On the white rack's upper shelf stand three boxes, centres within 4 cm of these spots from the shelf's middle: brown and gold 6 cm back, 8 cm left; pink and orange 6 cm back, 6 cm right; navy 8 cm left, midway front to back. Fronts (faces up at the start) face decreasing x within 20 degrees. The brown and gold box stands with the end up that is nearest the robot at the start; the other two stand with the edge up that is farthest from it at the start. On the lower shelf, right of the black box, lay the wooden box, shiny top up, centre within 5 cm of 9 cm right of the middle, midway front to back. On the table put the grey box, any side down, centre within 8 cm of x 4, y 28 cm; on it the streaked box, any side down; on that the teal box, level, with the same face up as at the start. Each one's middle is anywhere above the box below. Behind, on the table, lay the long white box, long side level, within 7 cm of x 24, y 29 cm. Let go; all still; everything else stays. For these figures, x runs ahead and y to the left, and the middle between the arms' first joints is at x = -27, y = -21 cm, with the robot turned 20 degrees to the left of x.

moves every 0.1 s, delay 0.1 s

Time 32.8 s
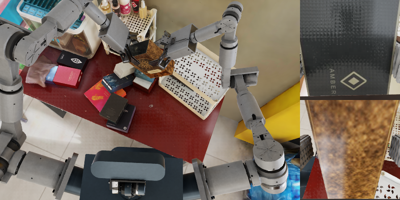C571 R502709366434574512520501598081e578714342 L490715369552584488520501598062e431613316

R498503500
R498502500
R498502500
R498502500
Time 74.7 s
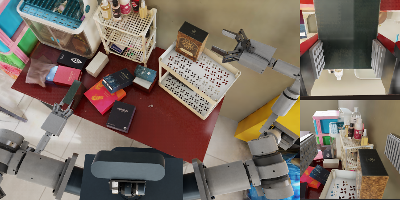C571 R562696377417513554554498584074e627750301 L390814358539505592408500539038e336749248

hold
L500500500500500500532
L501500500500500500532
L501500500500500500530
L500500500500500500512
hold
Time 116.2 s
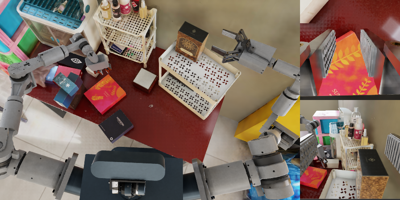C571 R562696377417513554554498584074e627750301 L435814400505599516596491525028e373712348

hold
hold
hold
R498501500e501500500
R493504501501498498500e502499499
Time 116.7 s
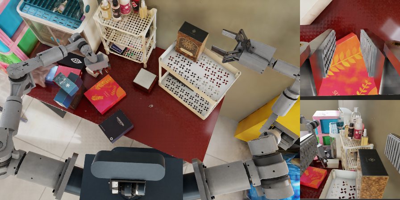C571 R562697377417513554554498584074e627750301 L434814400506598516596490526028e372712347

R486508501502497497500e504498499
R480512500503496496500e505499497
R474518499504494494500e507498496
R468522498504493493500e509497496
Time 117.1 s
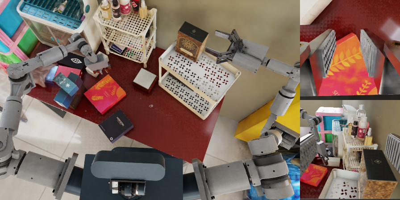C571 R555701378415515550549492587074e628750300 L434814400506598516596490526028e372712347

R464528495504492493500e510497494
R462532491505492493500e511497492
R460539486505491492500e512496491
R460545481505490492500e513495492
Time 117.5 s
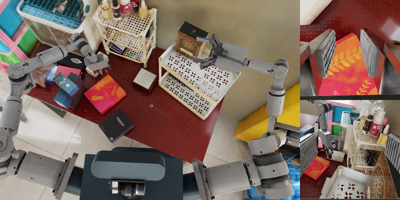C571 R539713376411521541537480591074e632748297 L434814400506598516596490526028e372712347

R461549476505490492500e514494491
R463552470505489492500e515493491
R466555463505489493500e516492491
R470556458504489493500e516491490
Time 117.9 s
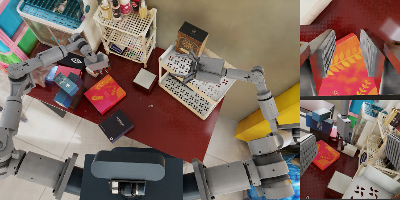C571 R522733366409529530520468593074e638746293 L434814400506598516596490526028e372712347

R477555455504490493500e515490492
R481554451504490494500e516490491
R487552447503490494500e515490492
R492546448503491495500e514490493
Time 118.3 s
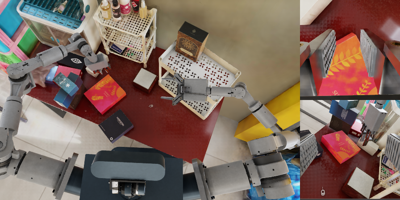C571 R512756347408536518503461592074e645742289 L434814400506598516596490526028e372712347

R496541449503492495500e513489493
R499537450502493496500e512490494
R502530456502493497500e510491495
R504526460501494497500e509492496
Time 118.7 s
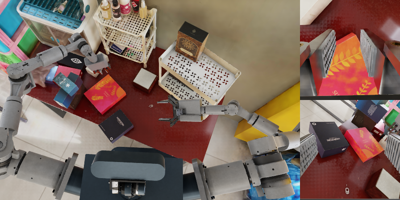C571 R509773326409541509489457589074e650738286 L434814400506598516596490526028e372712347

R504519469501496498500e507493497
R503513477501497499500e505495498
R502507487e503497499
R501503495e501499500
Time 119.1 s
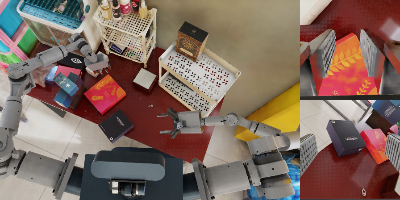C571 R510780314410543505483455588074e653735285 L434814400506598516596490526028e372712347

hold
hold
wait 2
R498503502501500500500e498501502
R493512509504502500500e493508501
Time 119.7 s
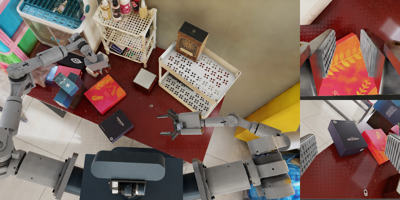C571 R510781313410543505483455588074e652736285 L434814400506598516596490526028e372712347

R486524516508504500500e485517498
R478534519512505500500e477525495
R473541517516506500500e470530493
R467546509519504499500e464533492
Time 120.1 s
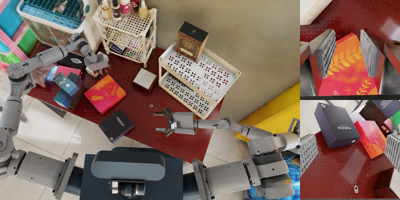C571 R504793321411542518488442580074e645743284 L434814400506598516596490526028e372712347

R462546499521502498500e458534491
R457540490524500497500e454532490
R454533478525497497500e452530488
R452523470525496498500e452526487
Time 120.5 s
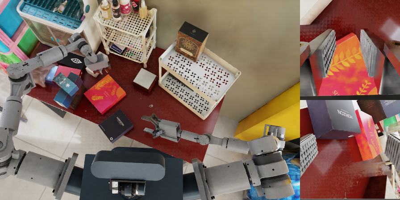C571 R488811321414538534486418555074e628756281 L434814400506598516596490526028e372712347

R451511467527495499500e452522488
R456503465523495500500e457516491
R463496466519494501500e465511493
R472493473515495501500e473507494
